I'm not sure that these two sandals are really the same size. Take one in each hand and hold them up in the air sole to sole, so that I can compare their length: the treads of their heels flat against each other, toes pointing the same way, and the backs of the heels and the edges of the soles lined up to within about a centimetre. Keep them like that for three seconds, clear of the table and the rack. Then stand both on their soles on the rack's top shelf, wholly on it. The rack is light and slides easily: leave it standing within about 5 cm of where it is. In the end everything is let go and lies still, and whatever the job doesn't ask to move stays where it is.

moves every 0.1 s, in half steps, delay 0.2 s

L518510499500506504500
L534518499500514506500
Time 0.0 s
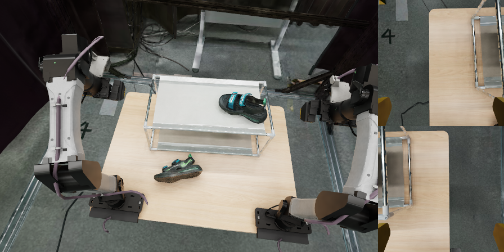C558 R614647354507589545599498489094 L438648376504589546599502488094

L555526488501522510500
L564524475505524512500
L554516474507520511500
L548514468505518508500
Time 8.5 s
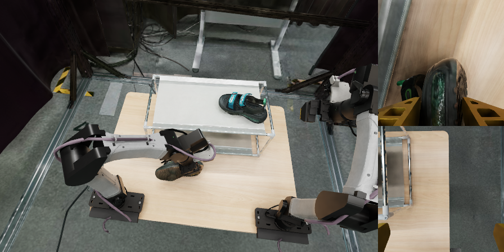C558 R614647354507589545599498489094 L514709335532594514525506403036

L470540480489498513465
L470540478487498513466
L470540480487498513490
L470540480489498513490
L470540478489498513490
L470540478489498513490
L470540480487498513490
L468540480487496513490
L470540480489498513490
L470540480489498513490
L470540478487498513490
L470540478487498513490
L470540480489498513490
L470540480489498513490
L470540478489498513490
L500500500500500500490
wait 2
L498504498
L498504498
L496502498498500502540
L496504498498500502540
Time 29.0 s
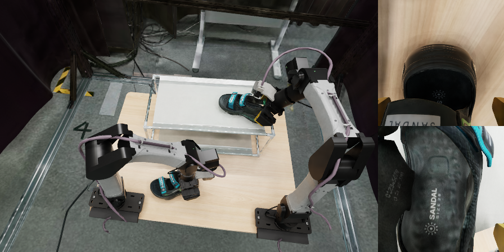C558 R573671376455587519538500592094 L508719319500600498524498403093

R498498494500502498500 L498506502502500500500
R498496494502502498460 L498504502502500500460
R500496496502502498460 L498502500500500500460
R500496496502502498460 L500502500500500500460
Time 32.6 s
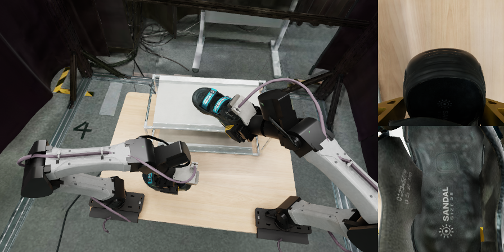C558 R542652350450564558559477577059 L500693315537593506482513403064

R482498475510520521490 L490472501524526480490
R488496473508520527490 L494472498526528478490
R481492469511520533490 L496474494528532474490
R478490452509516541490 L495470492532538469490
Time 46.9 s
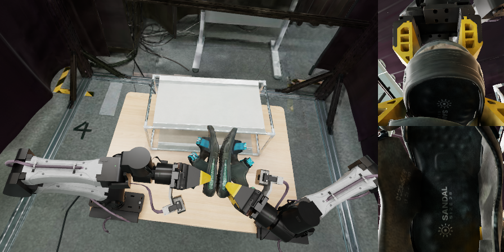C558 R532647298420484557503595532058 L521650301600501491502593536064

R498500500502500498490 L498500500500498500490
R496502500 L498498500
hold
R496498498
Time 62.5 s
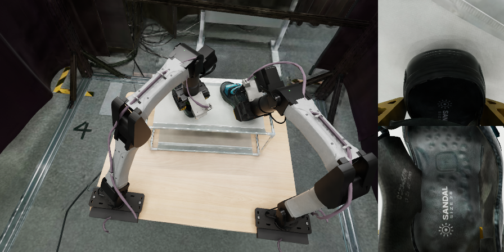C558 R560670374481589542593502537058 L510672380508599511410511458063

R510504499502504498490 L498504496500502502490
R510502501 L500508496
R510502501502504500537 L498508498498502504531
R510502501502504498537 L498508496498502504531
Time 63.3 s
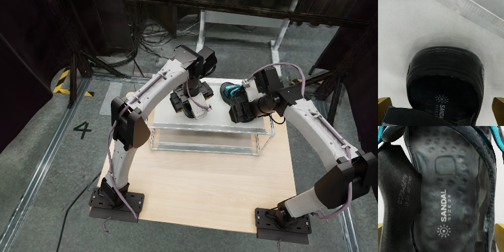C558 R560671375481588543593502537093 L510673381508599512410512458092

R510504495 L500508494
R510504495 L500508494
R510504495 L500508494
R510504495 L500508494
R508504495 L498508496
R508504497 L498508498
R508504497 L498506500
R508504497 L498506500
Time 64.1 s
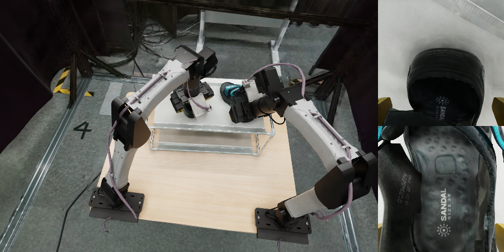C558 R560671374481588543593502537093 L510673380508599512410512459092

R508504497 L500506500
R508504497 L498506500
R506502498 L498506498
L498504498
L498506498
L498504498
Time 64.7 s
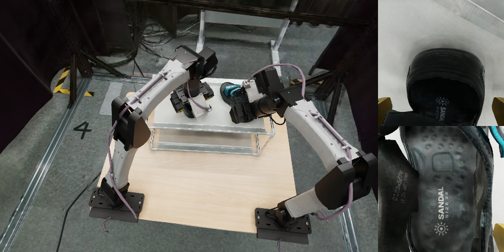C558 R561672374482588543593502536093 L510674380507599512410512459092

L498504498
L498506498
R505480486 L496480494500500500500
R510458471502498500500 L491456491502500498500
R515434461 L496418494515498485500
R515412465506498502500 L500396500526498476500
R512404471508498501500 L493388491528496474500
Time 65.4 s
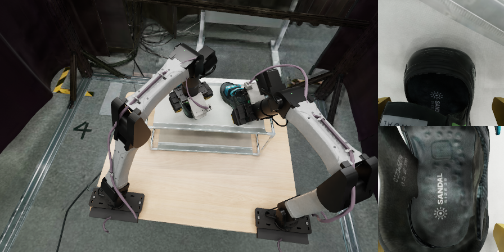C558 R563670370483589541593501536093 L509670379507599512410512459092

R512408473508496501500 L486374481528496472500
R510422477506496502500 L489382483528496472500
R509432481506496502500 L491398489524496474500
R502450494504498502500 L496438494515498485500
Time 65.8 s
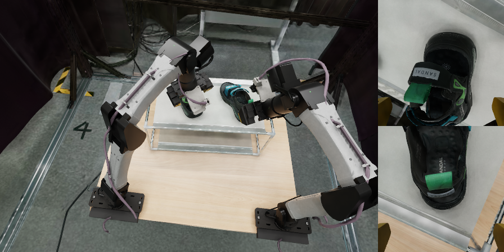C558 R566657364483589542593501536093 L509658379517596522411525461092

R498462504 L502466498509498491500
R496476506 L500480498505498494500
R495490508 L500482498505498494500
R495498506 L498482498504498496500
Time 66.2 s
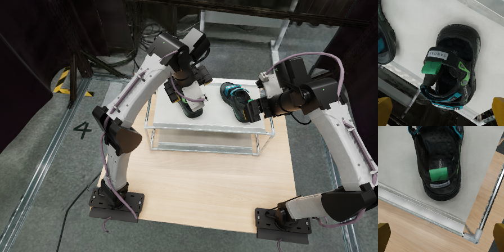C558 R567649362482588545594501535093 L509651378522593528413532463092

R495498506 L494484495
R495500506 L494482495
R495498506 L496482496
R495498506 L496482496504498496500
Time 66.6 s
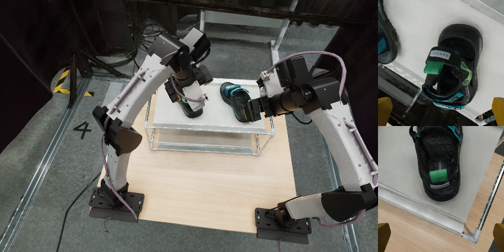C558 R567649362482587545594501535093 L509651378523593529413533463092

R495498506 L498484496504498496500
R495498506 L496484496
R495498506 L496484496
R495500506 L496484496
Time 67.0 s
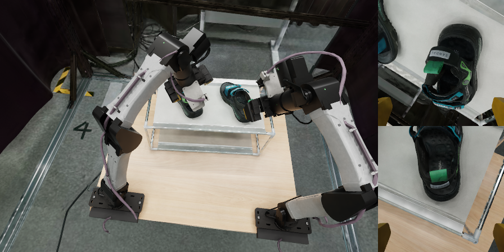C558 R567649362482587545594501535093 L509651378523593529413533464092

R496500502 L496484496
L496484496
L496484496
L496484496
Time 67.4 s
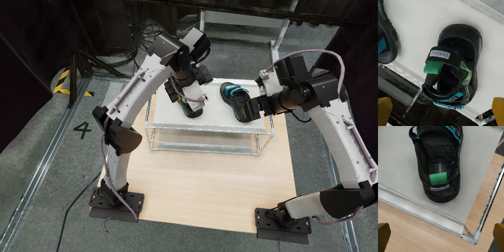C558 R567649362482588544594501535093 L509650378523593529413533464092

L498486496
L498490498
L500494500
L500494500
L500494500
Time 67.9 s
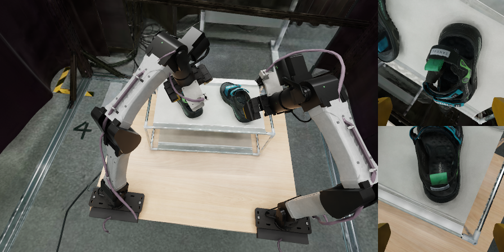C558 R567648362482588544593501536093 L509649378524593530413534464092

L500494500
L500494500
L500494500
L500494500
L500494500
L500494500
L500494500
L500494500
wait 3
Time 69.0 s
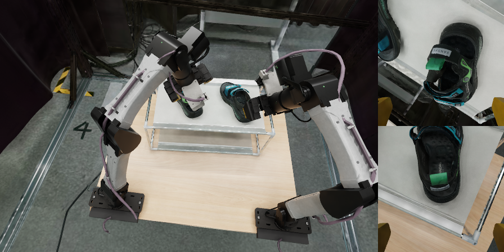C558 R566648362482588544593501536093 L509649378524592530414534463092

hold
hold
hold
hold
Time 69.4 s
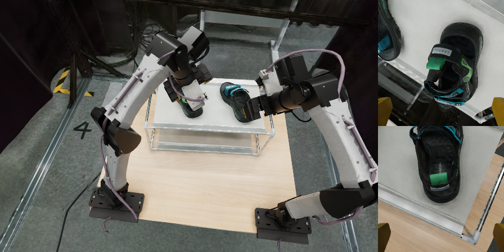C558 R566648362482588544593501536093 L509649378524592530414535463092

hold
hold
hold
hold
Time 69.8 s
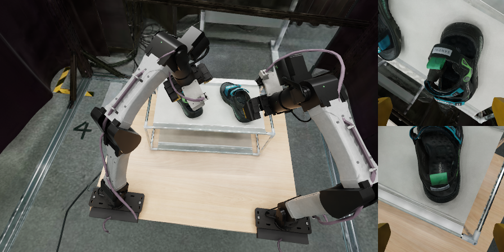C558 R566648362482588544593501536093 L509649378524592530414535463092

done
